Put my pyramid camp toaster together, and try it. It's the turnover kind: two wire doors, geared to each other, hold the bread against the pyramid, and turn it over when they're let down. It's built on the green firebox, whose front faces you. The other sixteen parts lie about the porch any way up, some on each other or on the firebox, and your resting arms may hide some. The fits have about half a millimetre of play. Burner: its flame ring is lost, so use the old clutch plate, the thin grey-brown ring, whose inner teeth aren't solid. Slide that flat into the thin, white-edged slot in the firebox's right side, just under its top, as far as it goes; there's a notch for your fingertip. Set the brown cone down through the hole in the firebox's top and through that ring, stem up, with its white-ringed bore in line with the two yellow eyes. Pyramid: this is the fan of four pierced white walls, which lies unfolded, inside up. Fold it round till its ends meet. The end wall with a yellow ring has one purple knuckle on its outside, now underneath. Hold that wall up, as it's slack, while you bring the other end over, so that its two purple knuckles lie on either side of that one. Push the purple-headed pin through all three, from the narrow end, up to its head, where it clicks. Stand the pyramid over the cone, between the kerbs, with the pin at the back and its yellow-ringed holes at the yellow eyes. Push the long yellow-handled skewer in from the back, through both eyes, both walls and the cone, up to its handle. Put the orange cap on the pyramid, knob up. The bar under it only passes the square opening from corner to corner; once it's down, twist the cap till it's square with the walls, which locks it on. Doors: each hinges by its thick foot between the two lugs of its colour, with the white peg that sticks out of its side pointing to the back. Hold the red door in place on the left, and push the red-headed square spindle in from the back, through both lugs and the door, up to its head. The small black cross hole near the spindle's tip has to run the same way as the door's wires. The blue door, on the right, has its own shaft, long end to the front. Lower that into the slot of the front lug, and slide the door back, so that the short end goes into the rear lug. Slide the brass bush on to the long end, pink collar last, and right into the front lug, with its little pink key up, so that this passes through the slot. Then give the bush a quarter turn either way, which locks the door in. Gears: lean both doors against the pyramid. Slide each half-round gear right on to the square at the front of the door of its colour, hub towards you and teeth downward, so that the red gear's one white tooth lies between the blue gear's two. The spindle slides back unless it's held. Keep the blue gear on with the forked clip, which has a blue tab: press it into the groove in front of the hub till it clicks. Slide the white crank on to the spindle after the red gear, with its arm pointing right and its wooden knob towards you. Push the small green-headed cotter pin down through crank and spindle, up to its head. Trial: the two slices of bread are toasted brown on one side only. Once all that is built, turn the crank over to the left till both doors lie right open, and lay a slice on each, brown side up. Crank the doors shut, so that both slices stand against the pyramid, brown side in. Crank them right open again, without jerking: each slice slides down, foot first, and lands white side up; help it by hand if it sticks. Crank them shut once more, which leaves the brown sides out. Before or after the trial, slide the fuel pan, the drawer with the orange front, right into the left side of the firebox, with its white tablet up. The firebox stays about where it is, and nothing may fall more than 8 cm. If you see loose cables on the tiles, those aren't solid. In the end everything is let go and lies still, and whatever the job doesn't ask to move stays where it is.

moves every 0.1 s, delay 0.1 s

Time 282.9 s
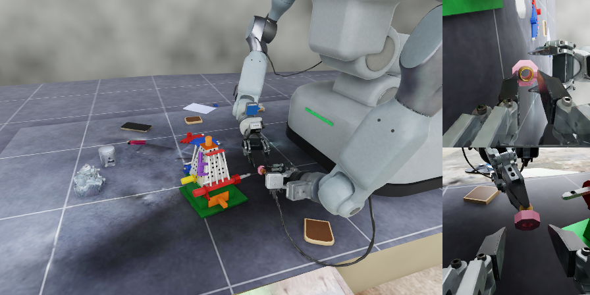C528 R535627449514532406401498485045e544532572 L533626444452533581497407536019e594516365

R499502494e507505497
R499502494
R500503494
R500501496500500500460
R499500499500500501460
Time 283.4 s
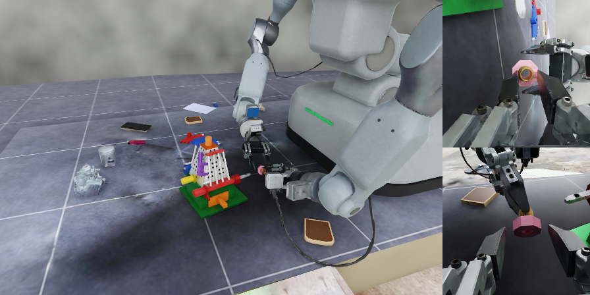C528 R535628446514532406401498485034e545534570 L533626444452533581497407536019e594516365

R499500500500500501466
R499500500500500500474
R499499501500500500473
R499499501500500500473
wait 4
L500500500500500500518
L500500500500500500518
L500500500500500500515
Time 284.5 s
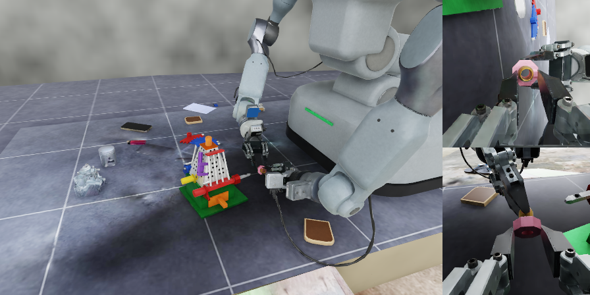C528 R534628447514532406401498485028e545534570 L533626444452533581497407536031e594516365

L500500500500500500505
hold
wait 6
L503498494
L506496489
L511493480
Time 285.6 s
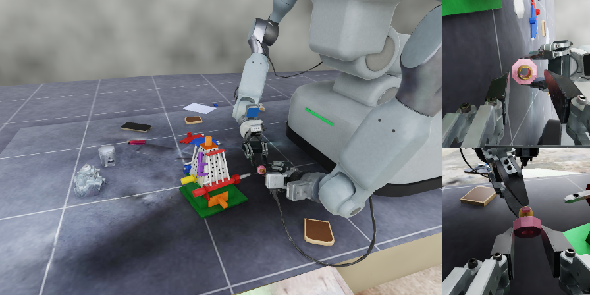C528 R534628446514532406401498484028e545534570 L534625442452533581497407536035e595515364

L515490475
L510488474498500502500
Re507502501 L504486477497501505500
Re508503501 L491472471494502513500
L483463461490503519500e519472481
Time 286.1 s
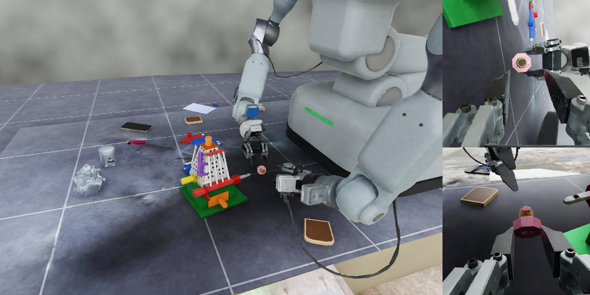C528 R534628446514532406401497484028e546534570 L537618430450532581506409540035e600507357

L478458455488502522540e522469481
L475456457488501522540
L477456459488503522540
L477456457487503522537
L477458458487502521525
